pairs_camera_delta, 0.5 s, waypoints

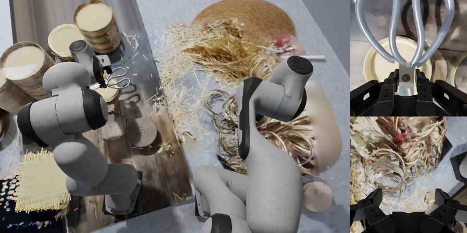R 337 -33 895, 1 33 95, -43 86 -29, 85. L -390 -182 1189, 0 32 95, 38 88 -29, 26. Camera 1541, 0 -32 -95

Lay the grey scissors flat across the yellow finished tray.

R: position x=+0 y=+0 z=+0 rotation rx=+0.1 ry=+0.0 rz=+0.0 | L: position x=-28 y=+10 z=+62 rotation rx=+0.4 ry=-0.3 rz=-0.1 grip=-26
